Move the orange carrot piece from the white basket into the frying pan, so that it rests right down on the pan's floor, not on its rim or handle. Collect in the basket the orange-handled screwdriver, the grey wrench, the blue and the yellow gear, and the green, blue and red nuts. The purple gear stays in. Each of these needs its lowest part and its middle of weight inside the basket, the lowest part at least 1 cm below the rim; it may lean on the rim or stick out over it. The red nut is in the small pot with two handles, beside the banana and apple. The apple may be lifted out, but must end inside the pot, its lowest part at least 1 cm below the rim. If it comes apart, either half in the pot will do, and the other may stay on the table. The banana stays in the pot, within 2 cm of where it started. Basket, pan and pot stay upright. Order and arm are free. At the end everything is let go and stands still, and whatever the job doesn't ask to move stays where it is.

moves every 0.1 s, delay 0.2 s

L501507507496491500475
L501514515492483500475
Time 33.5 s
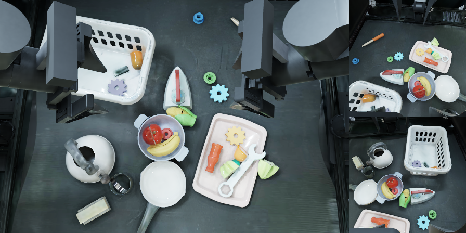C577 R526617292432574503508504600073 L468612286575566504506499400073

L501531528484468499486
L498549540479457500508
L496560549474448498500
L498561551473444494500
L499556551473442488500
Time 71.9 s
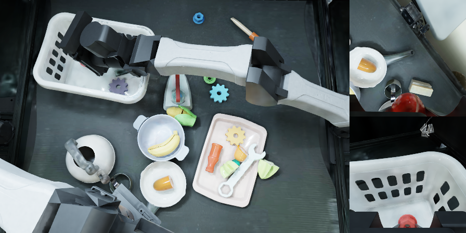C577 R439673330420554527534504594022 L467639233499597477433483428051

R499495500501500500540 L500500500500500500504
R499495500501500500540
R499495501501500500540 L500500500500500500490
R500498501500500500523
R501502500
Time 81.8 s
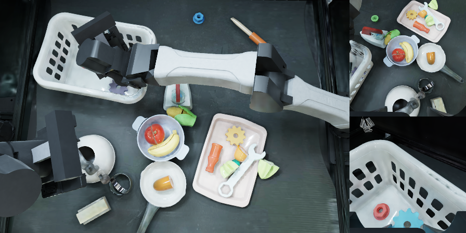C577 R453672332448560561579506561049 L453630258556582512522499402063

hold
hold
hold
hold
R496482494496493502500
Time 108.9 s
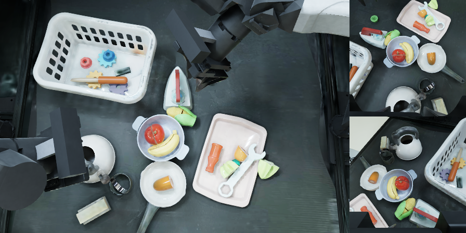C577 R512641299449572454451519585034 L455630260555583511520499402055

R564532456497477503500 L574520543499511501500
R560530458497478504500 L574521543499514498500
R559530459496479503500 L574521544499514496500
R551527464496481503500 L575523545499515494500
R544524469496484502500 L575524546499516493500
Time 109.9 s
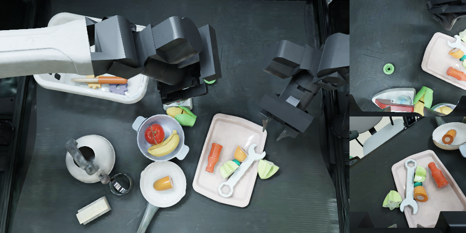C577 R556662275472570434422524558034 L506648301558582501506497400055

R499501496497498501500 L531557527501495502500
R499502496498498501500 L522552518501495502500
R499502496498498501500 L519547515501495502500
R500502497 L515536512501496500500
R499502498 L513528510501496500500
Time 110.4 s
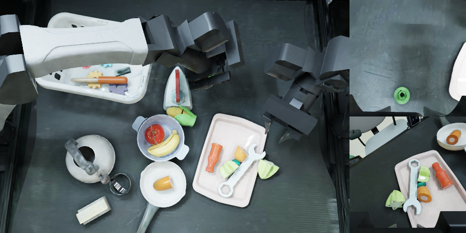C577 R557662274473569433421523556034 L520667313557582503509497400055

R499502499 L509519509501497499500
L507514508
L504512506
L502513506
L501514506
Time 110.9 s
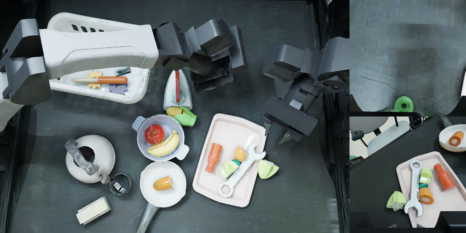C577 R557662273473568432420524555034 L523672314558581504510498400055

L500514505
L500514504
L499512503
L499507502
hold
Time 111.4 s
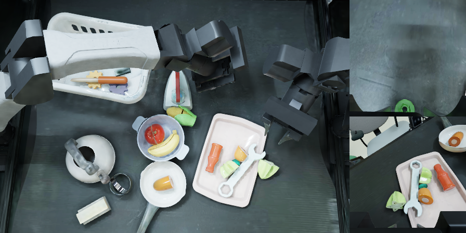C577 R557662273473568432420523555034 L524675315558581505511499401055

L500497500
L500497500
L500497500
L500497500
L500497500
L500498500
L500498500
L500497500
L500498500
R500500500500500499523 L500498500500500500460
R500500500500500499523 L500498500500500500460
R500500500500500500514 L500498500500500500464
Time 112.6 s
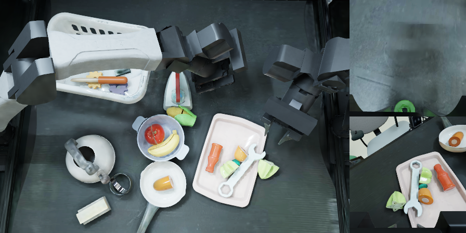C577 R557662273473568432420523555038 L523676315557582505511498401048

L500498500500500500476
L500498500500500500476
L500498500500500500476
hold
L500498500
L500498500
L497482500500498500490
L493467501500496500490
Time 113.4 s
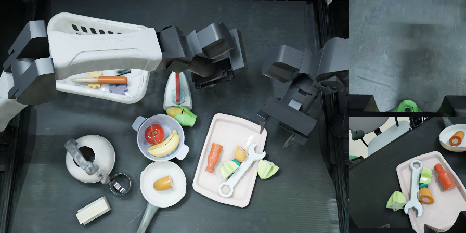C577 R557663273474568431420524554057 L524676315557582505511499401031

L484440504500489496490
L475414507501482492490
R494509500500495500500 L459403511501476489490
R487519500500491500500 L446407513501472488490
R484527495500489500500 L429435516501470492490
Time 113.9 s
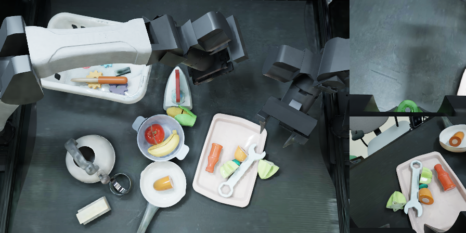C577 R557663273474568431419524554057 L520661315559580511521498402031

R481526492500488503500 L420461518500468496490
R481518492501491506500 L414489520499468498490
R485515493501494505500 L413501522499468498490
R489514492500497504500 L423525525499468496490
R493515491 L437541528500467494490
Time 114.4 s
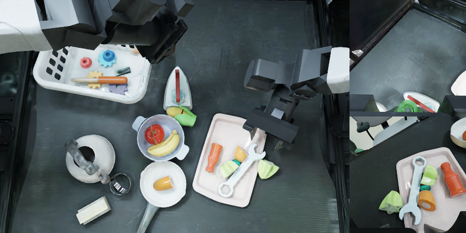C577 R554671270483568429414526545057 L492634319559573535554496416031

R497515491 L462566526499472494490
R498513491499499499500 L481583522498476495490
R498509494 L499577517499483494490
R498506496 L509568514500488493490
R499504498 L513547511501492493490
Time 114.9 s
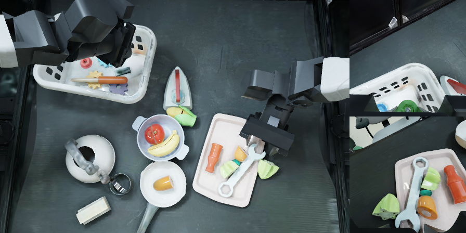C577 R552676267484568428412523542057 L468659326542575552581495441031

R501504498 L512532509502494493490
R501504498 L509517507502496494490
R502504497 L505510505501498496490
R502503498 L500510503
R501502498 L496511501
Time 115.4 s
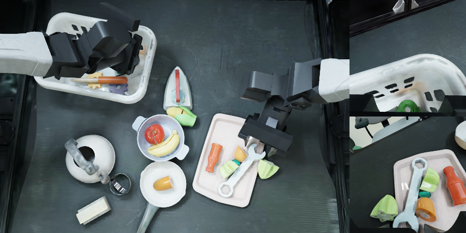C577 R551676267483568428412523542057 L472670329543572555584491446031

L495512500
L494513499
L494513499
L495510499
L498504499
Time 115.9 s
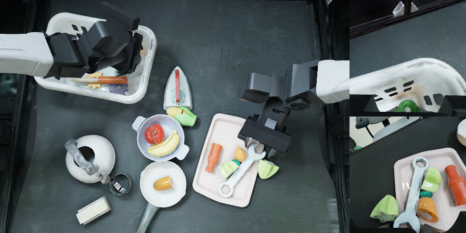C577 R552677266484568428413524542057 L472671329543571555584490447031

hold
L502498500
L501498500
hold
hold
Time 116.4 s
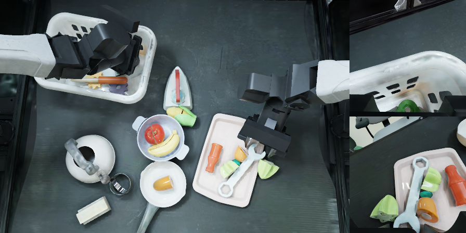C577 R552677266484568428412524542057 L471673329542572555584491447031

R500500500499500500460 L501499500500500500516
R500500500499500500460 L501499499500500500516
R500500500500500500469 L501499500500500500515
R500500501500501500473
R500500501500501500473
R500500501500500500473
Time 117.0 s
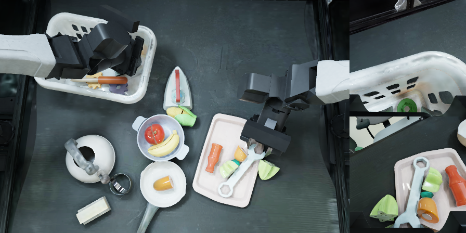C577 R552677266484567428413525542040 L471673329542572555585491447046

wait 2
L493487493498503502500
L486474487496505504500
R504494499 L479451475496510505500
R508489498 L478429467496514503500
R508483498499499500490 L478423455498518503500
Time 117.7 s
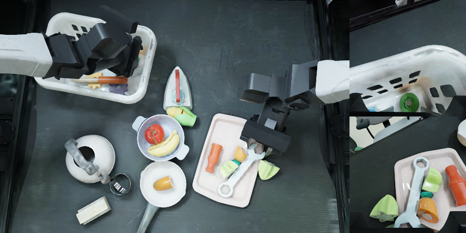C577 R552677266484567428413525542040 L467669326540576551584492446045

R506478499498498501490 L477429442498521505500
R501476500498498501490 L474448428498525510500
R495472501498498502490 L471463421498526513500
R487465504498499503490 L469475417499527514500
R483461506497499503490 L469480416500527513500
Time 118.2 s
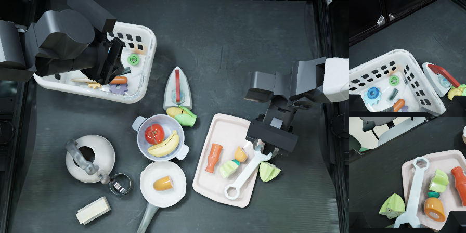C577 R555673265487567426413527540040 L465641309554573542570489429045

R471456514498503503490 L469484419501525511500
R464454519499506501490 L470486423503523509500
R453456530501511500490 L473488436503519507500
R446456537503516499490 L476489447503516505500
R441461545505521497490 L482492464503511503500
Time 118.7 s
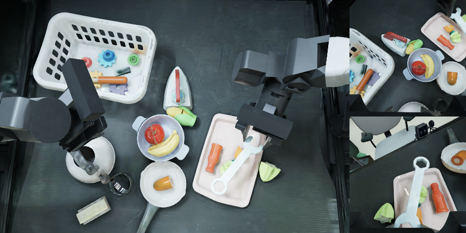C577 R543658270482565426412523542040 L458633272557580518537495407045

R440465549506524496490 L487495475503508502500
R440469553507525495490 L492498488503504502500
R440472555506527495490 L496498497
R438474557506529496490 L498498502
R437475558506531497490 L499498502
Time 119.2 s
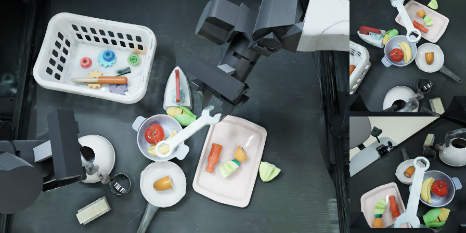C577 R513641288462568437426518565040 L453630257556582510521497402045

R434479560507535497490 L499498501
R431482562508539498490 L499498501
R430494562509546498490
R429505562510551498490
R435525551509550498490
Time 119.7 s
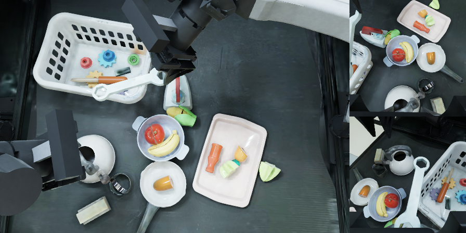C577 R488634306444572458452513587040 L453630258556582512522499402045

R438539539508547499490
R453555523504539497490
R461561518503533498490
R473555515502526499490
R479547514502521500490
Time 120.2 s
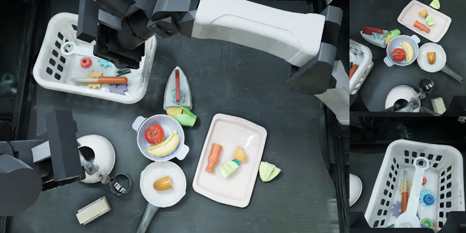C577 R466650319437578496501506600040 L452630258556582512522499402045

R485534511502515501490
R488527507501511501490
R491517503501507501490
R493509502502505502490
R494505501502503502490
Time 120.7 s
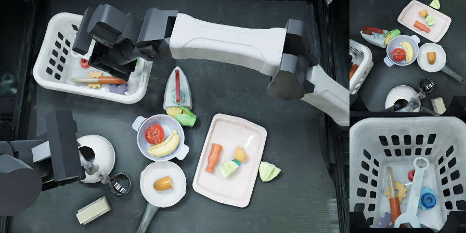C577 R461667321441580507521507598040 L452630258556582512522499402045

R496502501502503501490
R496498502502503501490
R495497502502502502490
R495497501502502502490
R496497501
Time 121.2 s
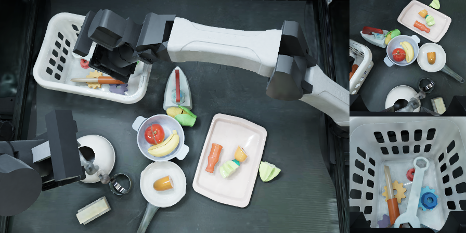C577 R461669321441580509523506597040 L452630258556582512522499402045

R497498501
hold
hold
hold
hold
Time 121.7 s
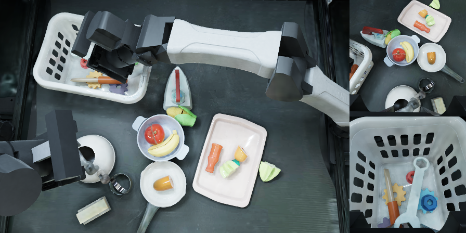C577 R460669321440579511524505597040 L452630258556582512522499402045

hold
R501502500
R501502500
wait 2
R501501500500500499516
R501501500500500499516
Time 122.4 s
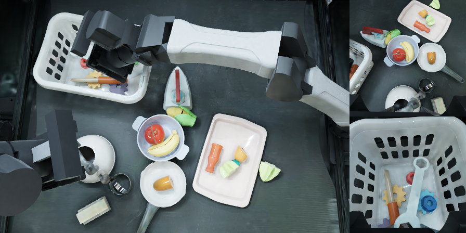C577 R459668321439579511524505597040 L452630258556582512522499402045

R501501500500500499515
R502501500
R503501500
R503501500
R503501500
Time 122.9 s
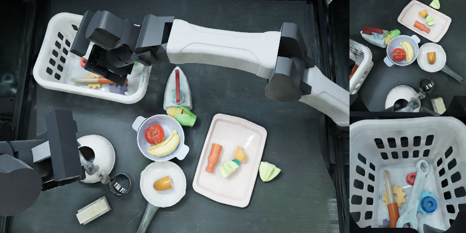C577 R459668321439579511524505597056 L452630258556582512522499402045

R502501500
R506490499499498499500
R510478498498496498500
R514452497499495501500
R515427495499493505500
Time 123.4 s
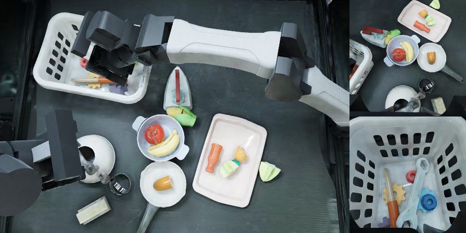C577 R461669321441580510524505597056 L452630258556582512522499402045

R521413494501495509500
R525397494503498514500
R531410491504502515500
R533433488505505514500
R541466481504507509500
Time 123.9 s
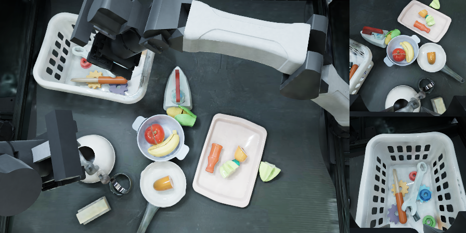C577 R467649319439578508520506598056 L452630258556582512522499402045

R546489477503509505500
R551493472501507503500
R551484472501505504500
R542469480502504508500
R535462485503504509500
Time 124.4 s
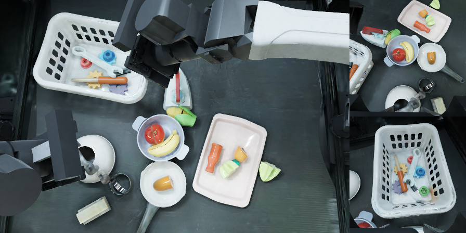C577 R492642309440579514526503596056 L452630258556582512522499402045

R523467489502503509500
R517477491502502506500
R511489494501502503500
R507496496
R506497497
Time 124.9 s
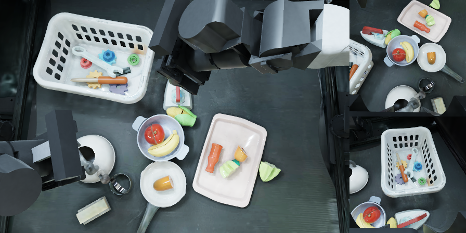C577 R501632306435574517529503596056 L452630258556582512522499402045

R506497497
R506497497
R506497497
R505496497
R503494498
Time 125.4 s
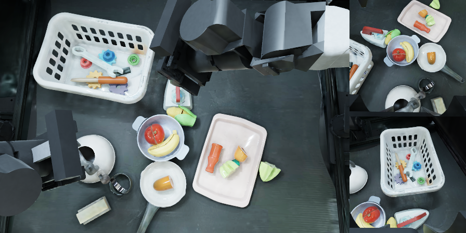C577 R502632306436574518530502595056 L452630258556582512522499402045

R501495499
R500498500
hold
R499502500
hold
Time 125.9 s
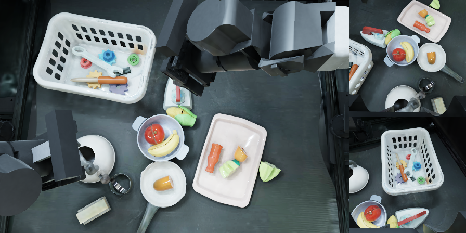C577 R503631305435574518530503595056 L452630258556582512522499402045

hold
hold
hold
hold
hold
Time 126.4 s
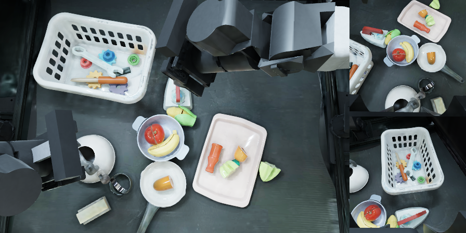C577 R503631305435574518530503595056 L453630258556582512522499402045

hold
hold
hold
hold
hold
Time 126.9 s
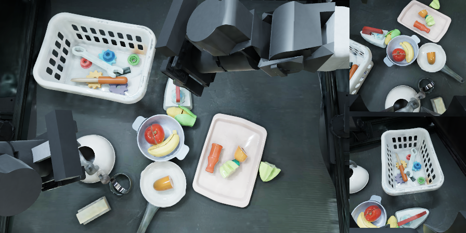C577 R503631305435573519530503595056 L453630258556582512522499402045

hold
hold
hold
hold
hold
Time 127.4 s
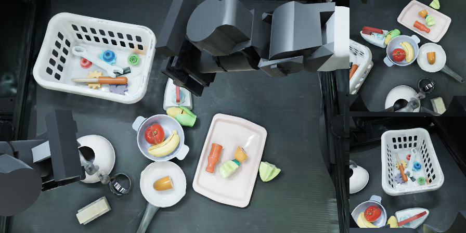C577 R503631305435573519530503595056 L453630258556582512522499402045

done
